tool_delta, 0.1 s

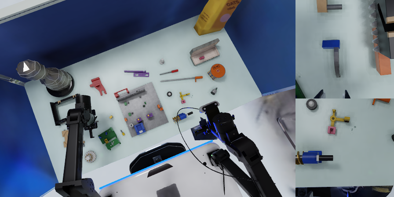R 253 774 34, -17 88 44, 93 0 36, 33. L -282 898 22, -13 99 -6, -19 3 98, 20. Camera 968, 0 99 15, 100 0 0

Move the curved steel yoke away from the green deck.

R500500500500500500500 L501501503503497496499
